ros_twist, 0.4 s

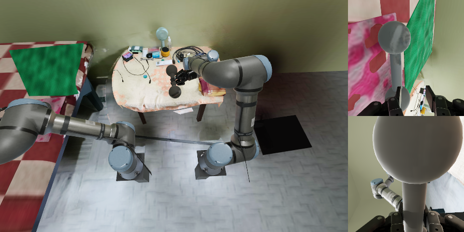R 509 -31 670, -36 93 -5, 0 -6 -100, 32. L 321 975 675, 85 -26 -45, 46 -2 89, 45. Camera -199 -15 1469, 48 -2 -88, -5 -100 -1

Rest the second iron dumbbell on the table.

right_twist: {linear: {x: 0.034, y: 0.040, z: -0.026}, angular: {x: 0.00, y: 0.00, z: 0.06}}
right_gripper: {position: 0.000}
left_twist: {linear: {x: 0.000, y: 0.000, z: 0.000}, angular: {x: 0.00, y: 0.00, z: 0.00}}
left_gripper: {position: 0.044}
